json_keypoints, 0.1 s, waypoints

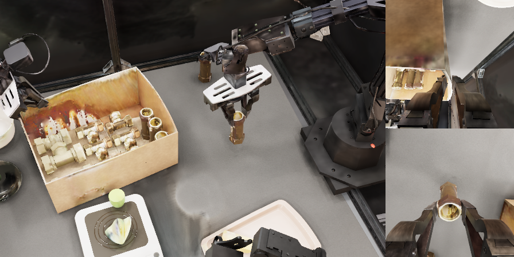R 99 -214 117, -2 -3 -100, -25 97 -3, 30. L 271 194 122, 14 -67 -73, 98 19 0, 6. Camera -609 108 1022, 61 -19 -77, -29 -96 0
{"right": {"points": [101.1, -210.6, 237.2, 105.4, -238.4, 117.9, 92.7, -190.1, 116.6]}, "left": {"points": [254.2, 274.7, 209.6, 283.1, 196.6, 122.3, 258.0, 191.7, 122.1]}}

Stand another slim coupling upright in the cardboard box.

{"right": {"points": [100.2, -208.7, 246.7, 102.0, -218.4, 126.7, 96.9, -198.3, 126.7]}, "left": {"points": [254.5, 277.2, 204.5, 279.5, 199.3, 116.2, 259.8, 195.7, 116.1]}}
